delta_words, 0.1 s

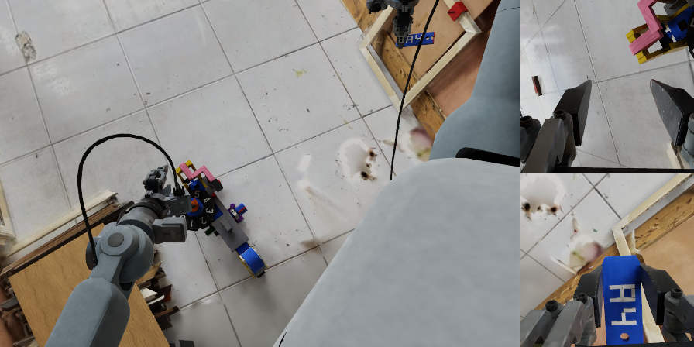R 339 860 627, 23 97 -8, 24 3 97, 31. L -217 940 308, 5 71 70, 3 70 -71, 49. Camera 1181, 0 95 32, 100 0 0

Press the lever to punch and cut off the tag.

R right 37 up 35 away 3 tipnear 13 ccw 33 tipright 22 close 31 L right 0 open 1
